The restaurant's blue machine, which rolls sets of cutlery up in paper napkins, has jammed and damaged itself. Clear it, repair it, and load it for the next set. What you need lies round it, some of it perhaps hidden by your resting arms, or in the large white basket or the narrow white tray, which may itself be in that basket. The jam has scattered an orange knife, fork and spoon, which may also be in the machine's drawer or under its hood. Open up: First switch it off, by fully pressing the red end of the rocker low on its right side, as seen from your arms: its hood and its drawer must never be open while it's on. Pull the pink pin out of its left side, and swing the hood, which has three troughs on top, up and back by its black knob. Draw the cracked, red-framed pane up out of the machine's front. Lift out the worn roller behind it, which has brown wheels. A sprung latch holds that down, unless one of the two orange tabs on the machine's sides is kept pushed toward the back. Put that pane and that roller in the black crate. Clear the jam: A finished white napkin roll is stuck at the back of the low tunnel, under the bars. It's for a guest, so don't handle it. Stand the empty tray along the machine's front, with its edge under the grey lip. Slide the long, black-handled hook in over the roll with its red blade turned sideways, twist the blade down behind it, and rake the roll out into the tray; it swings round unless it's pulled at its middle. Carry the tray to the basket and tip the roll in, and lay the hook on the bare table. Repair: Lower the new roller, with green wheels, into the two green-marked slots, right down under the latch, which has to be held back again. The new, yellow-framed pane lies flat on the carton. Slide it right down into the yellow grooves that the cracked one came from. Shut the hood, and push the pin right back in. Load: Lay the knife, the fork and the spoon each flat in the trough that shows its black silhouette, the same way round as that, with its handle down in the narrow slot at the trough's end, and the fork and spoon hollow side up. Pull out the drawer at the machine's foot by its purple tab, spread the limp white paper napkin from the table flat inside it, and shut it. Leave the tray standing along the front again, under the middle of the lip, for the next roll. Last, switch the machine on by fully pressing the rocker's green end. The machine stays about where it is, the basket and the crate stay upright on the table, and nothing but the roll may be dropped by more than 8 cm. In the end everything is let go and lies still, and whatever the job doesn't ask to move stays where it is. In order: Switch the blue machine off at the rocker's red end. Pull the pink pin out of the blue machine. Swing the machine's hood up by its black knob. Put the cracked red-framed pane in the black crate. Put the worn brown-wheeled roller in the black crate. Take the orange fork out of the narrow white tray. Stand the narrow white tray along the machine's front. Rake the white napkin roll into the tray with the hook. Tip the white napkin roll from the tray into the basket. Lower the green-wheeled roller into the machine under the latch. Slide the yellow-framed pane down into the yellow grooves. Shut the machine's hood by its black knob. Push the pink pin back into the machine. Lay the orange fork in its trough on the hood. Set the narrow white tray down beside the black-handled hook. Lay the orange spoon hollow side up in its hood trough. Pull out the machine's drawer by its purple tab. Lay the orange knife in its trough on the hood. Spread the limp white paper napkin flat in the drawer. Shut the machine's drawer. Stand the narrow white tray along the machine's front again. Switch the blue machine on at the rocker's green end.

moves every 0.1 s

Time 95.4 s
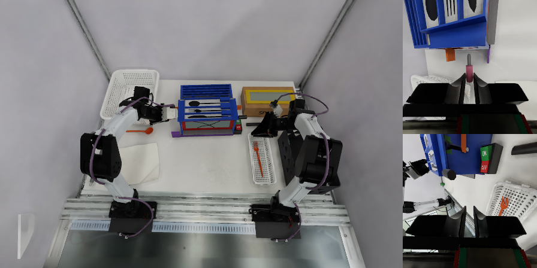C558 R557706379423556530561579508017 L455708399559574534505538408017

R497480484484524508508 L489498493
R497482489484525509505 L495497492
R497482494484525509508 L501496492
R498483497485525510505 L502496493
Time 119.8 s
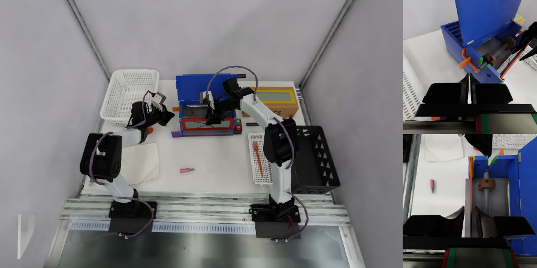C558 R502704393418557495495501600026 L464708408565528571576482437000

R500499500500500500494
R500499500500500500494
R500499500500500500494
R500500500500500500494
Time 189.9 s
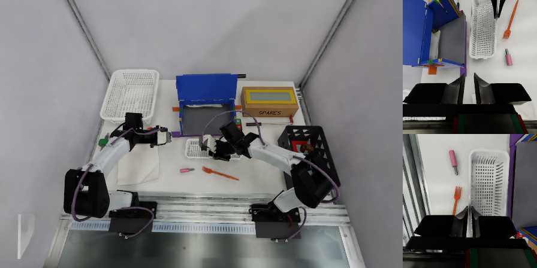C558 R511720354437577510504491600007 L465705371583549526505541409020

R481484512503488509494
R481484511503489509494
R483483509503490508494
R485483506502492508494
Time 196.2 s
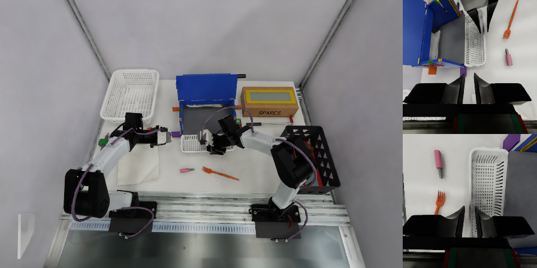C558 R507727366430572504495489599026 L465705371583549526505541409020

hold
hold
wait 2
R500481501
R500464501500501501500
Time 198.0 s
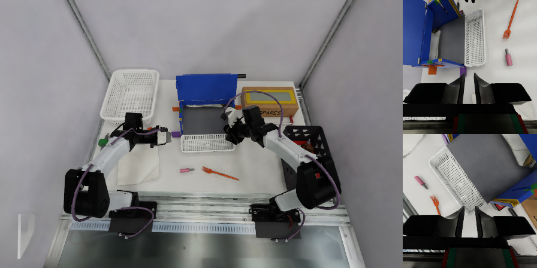C558 R528709377440568543558499582026 L465705371583549526505541409020

R531491516498532506500
R531491515498532506500
R531491516499532505500
R530492515499533505500
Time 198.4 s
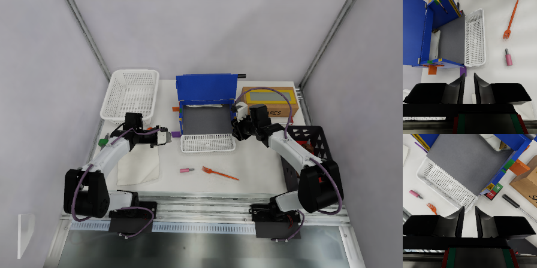C558 R537707382451568555578504563026 L465705371583549526505541409020

R530492515499533505504
R530492516500533506500
R530492516500533506500
R529492517501533505500
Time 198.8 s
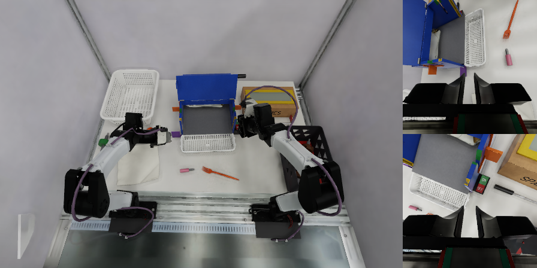C558 R544707385466569564592509539029 L465705371583549526505541409020

R527492517501534505500
R526492518502534505500
R526492520502534505500
R526493521502535505500
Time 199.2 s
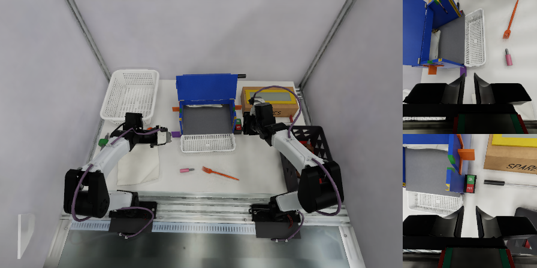C558 R550707387480570569598512516029 L465705371583549526505541409020

R525495522501535504500
R524498520501535504500
R524501518500535503500
R524502516500535503500
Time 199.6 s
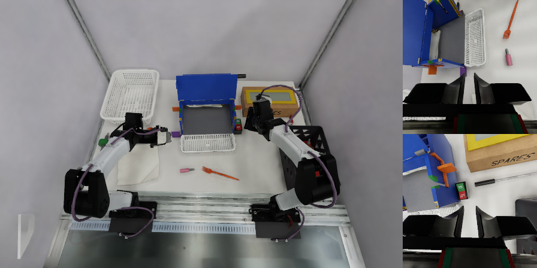C558 R555708393499571570598516485029 L465705371583549526505541409020

R523503515500535503500
R523503515501535503500
R522504514501536502500
R523504513501536502500
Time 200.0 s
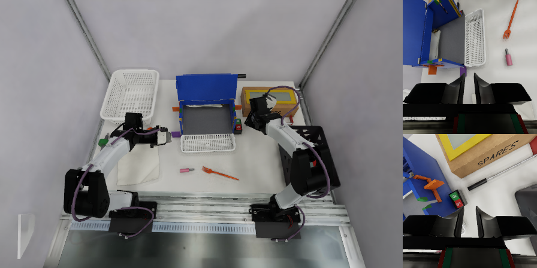C558 R559710397514573566590518461029 L465705371583549526505541409020

R523504512500536501500
R522504511500535501500
R523505510500535501505
R524506508500535500505
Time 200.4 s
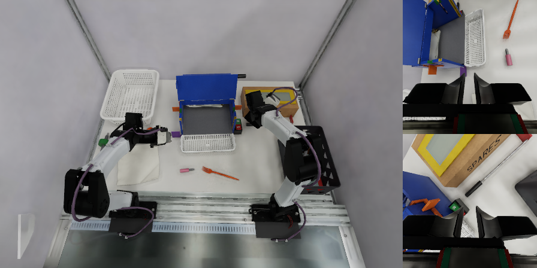C558 R563713402531577557573519434032 L465705371583549526505541409020

R526507507500536499500
R527506506499536499500
R526506505499536499500
R527506504499535498500
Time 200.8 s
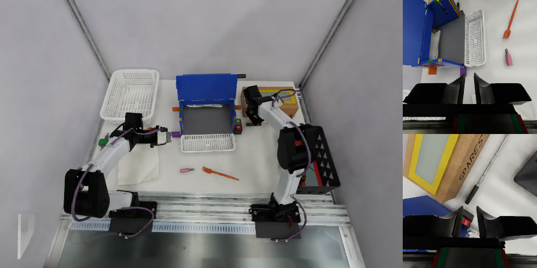C558 R567716407542579544550520416034 L465705371583549526505541409020

R523504499499527497500
R522504497499525496500
R521502496498523496500
R520501499499522495500
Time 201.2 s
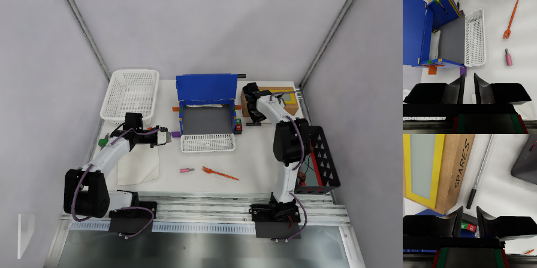C558 R569718409548582532531519407034 L465705371583549526505541409020

R518501497499517495500
R518502494498516494500
R518500495498516494500
R518500499499517494500
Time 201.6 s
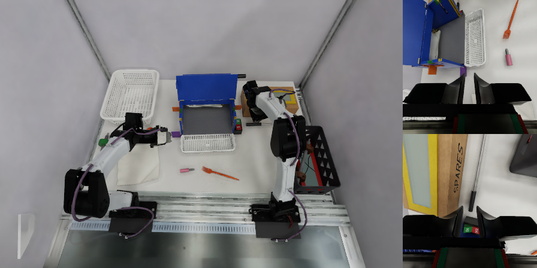C558 R571719410550583526520518404034 L465705371583549526505541409020

R519501499499518494500
R518501495498514494500
R516499493498510493500
R514497492499506493500
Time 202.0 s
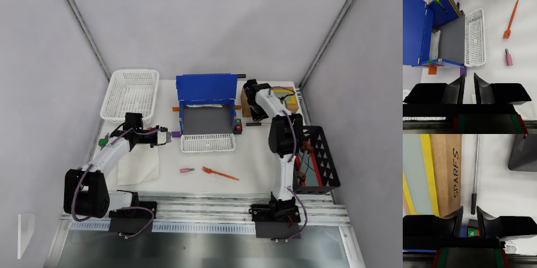C558 R573721411552583519508517402034 L465705371583549526505541409020

R512496493499504493500
R511496495500504493500
R511496495500503493500
R510496496500503494500
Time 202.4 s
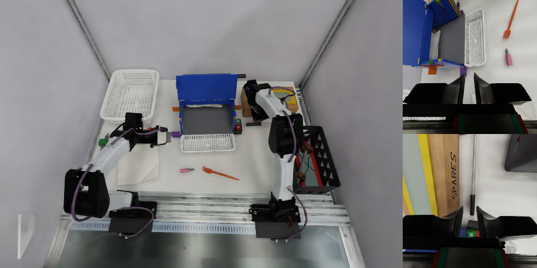C558 R574721410554583517506516402034 L465705371583549526505541409020

R508497497500502495500
R505498498500501497500
R503499499
hold
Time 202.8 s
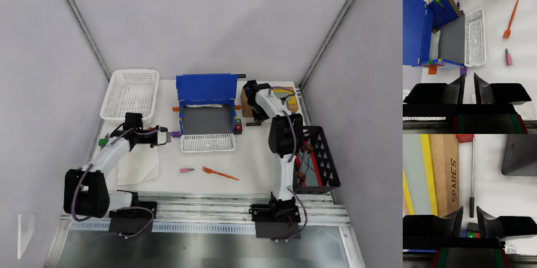C558 R576720410558580516505516401034 L465705371583549526505541409020

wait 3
R499505500
R499510500
R499518501
R499526501
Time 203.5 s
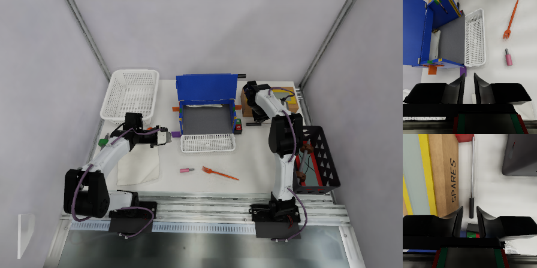C558 R576721410558580516505516401034 L465705371583549526505541409020

R499529502
R499530503500501500500
R499525503
R499523503
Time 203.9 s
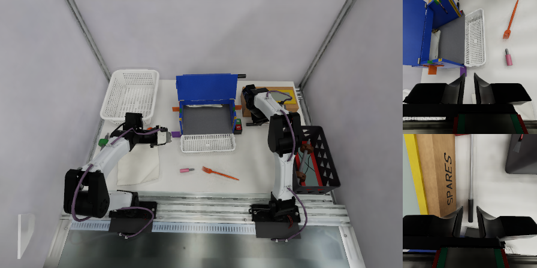C558 R576727410558580516505516401034 L465705371583549526505541409020

R499520503
R499519502
R499517501
R500517500
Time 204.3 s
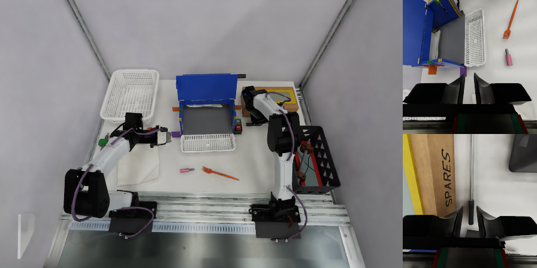C558 R576730411558580516505517402034 L465705371583549526505541409020

R500517500
R500519500
R500519500
R500516500
